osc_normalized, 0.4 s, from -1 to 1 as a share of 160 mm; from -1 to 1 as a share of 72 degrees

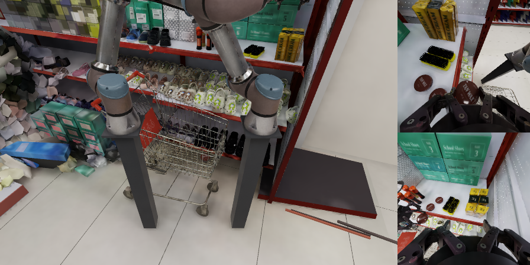R 378 -461 286, 49 -8 -87, -17 -99 0, 87. L 478 -197 80, -10 -43 -90, -97 25 -1, 65. Camera -799 -27 492, 77 0 -64, 0 -100 1

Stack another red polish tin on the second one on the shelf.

[0.000, 0.000, 0.000, 0.000, 0.000, 0.000, -1.00, 0.490, -0.244, -0.031, -0.007, 0.007, 0.126, -0.11]
